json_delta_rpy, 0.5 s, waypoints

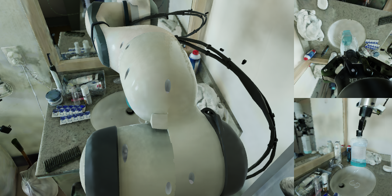R 446 -25 342, 20 3 -98, -17 98 -1, 41. Camera -218 20 867, 67 -10 -74, -15 -99 0

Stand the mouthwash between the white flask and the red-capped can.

{"arm": {"position": {"x": 49.9, "y": -192.6, "z": 31.2}, "rotation": {"roll": 0.4, "pitch": -0.1, "yaw": -2.0}, "grip": 0.02}}
